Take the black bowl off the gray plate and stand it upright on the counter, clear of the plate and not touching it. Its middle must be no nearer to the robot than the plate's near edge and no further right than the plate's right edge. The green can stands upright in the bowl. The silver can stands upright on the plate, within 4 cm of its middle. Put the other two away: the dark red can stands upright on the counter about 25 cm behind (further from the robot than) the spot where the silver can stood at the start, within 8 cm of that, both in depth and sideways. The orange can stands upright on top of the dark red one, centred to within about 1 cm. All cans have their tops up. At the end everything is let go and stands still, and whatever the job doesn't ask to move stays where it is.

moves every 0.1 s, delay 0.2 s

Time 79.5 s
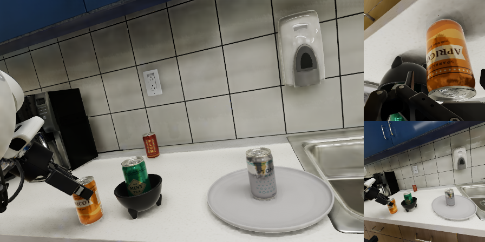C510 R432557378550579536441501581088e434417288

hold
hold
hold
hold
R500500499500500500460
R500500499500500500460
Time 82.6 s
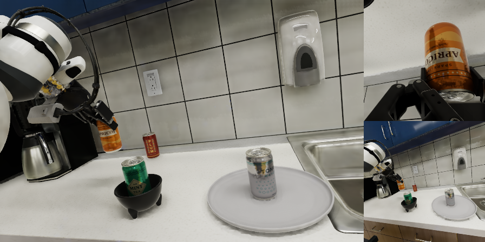C510 R441526419534579551417499556058e440417289

R513498559500489498490
R514498559500489498490
R514498559500489498490
R514497559500490499490
R513496559500490499490
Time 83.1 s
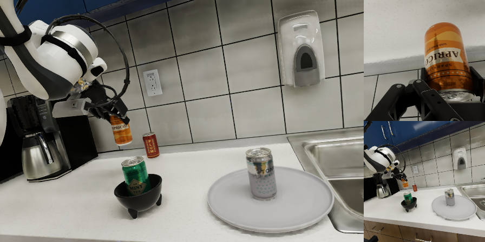C510 R445526435529579554412499547058e442419303

R513496559500490499490
R512495559500490499490
R512495559501491499490
R512494559501491500490
R510494559501491500490
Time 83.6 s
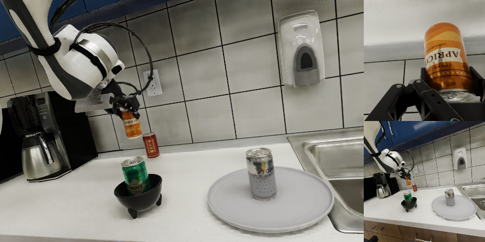C510 R450526454522579557407500536057e446424317

R509493557500492500490
R506494545500493500490
R505497540500494500490
R504500535500495499490
R504500532500496499490
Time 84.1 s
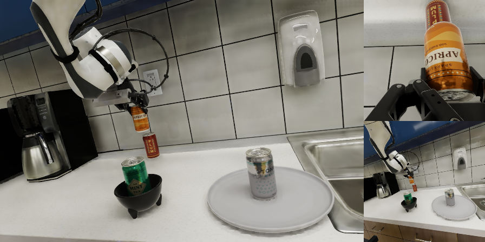C510 R454525470517579559404499528057e450431328

R502500525500497499490
R502502521
R501504517
R500505514
R500505513
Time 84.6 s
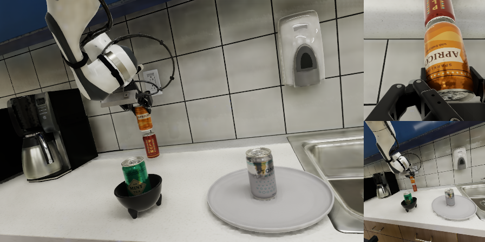C510 R455527477516578560403500525057e452435334

R500505511
R499505509
R499505508
R499502507
R499499507
